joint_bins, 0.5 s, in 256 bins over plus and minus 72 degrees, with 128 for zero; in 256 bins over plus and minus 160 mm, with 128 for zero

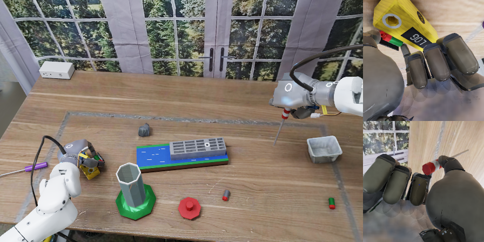R joints -23 -78 -19 -107 -47 49 24, 571 -317 285, 46 -37 -81, -73 -68 -9, 12, tips -52 -152 228, -54 -177 230, -27 -144 133, -6 -146 124, 10 -148 125. L joints 52 48 30 -114 31 53 -10, 557 284 24, 16 -19 -97, 73 69 -1, 40, tips -66 139 224, -65 190 224, -29 150 123, -9 152 120, 9 156 115. Camera 20 -27 878, 65 1 -76, 2 -100 0

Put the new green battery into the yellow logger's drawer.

128 128 128 128 128 128 128 0 128 128 128 128 128 128 128 128 128 128 128 128 128 128 128 129 155 123 128 124 86 124 148 125 123 129 125 134 129 128 128 128 128 128 128 128 128 128
